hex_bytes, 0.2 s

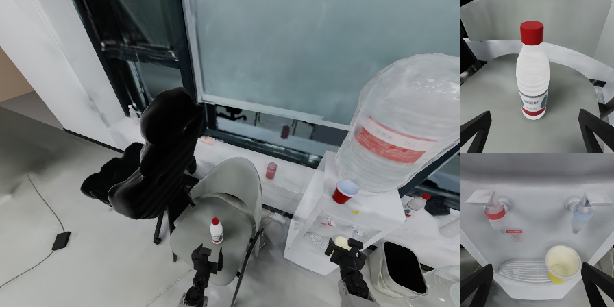R 494 830 289, 37 42 83, 92 0 -40, 88. L -90 875 290, 18 34 92, 98 0 -18, 89. Base. Camera 1477, 0 69 73, 100 0 0

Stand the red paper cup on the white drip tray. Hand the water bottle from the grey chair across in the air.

9E97317187EE8047FC000800800800800800800021800800800
